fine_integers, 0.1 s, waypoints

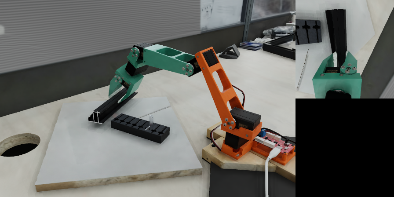R 251 -121 61, 46 -27 -85, 84 -19 51, 16. Camera 53 400 298, 22 -88 -42, -97 -23 -1
25080,-12150,6099,20715,15867,2857,1649

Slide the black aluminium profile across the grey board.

24466,-13141,6023,20958,15550,2787,0
